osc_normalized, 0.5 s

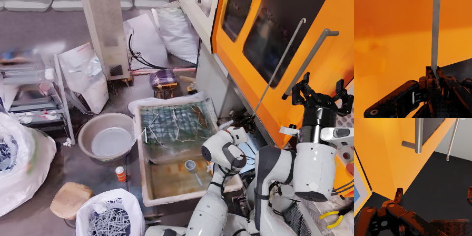R 206 -251 1424, 82 -37 43, 40 91 0, 87. L 400 -244 1040, 57 -82 -4, 82 57 0, 7. Camera -219 252 1748, 67 -13 -73, -12 -99 6

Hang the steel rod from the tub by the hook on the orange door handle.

[0.000, 0.000, 0.000, 0.000, 0.000, 0.000, -0.99, -0.080, -0.144, 0.119, -0.037, -0.022, 0.007, 0.99]
